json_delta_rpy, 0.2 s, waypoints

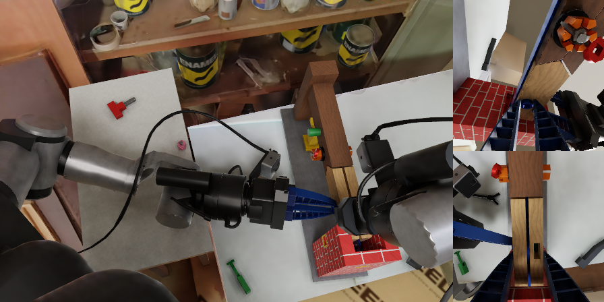R 418 -69 150, 16 22 -96, 76 -65 -2, 40. L 406 -33 123, 59 -80 8, 23 26 94, 19. Camera 152 -21 775, 29 28 -91, 69 -72 0

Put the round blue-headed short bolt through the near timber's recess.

{"right": {"position": {"x": -0.3, "y": 0.2, "z": 0.2}, "grip": 0.00}, "left": {"position": {"x": 0.0, "y": 0.1, "z": 0.1}, "grip": 0.32}}
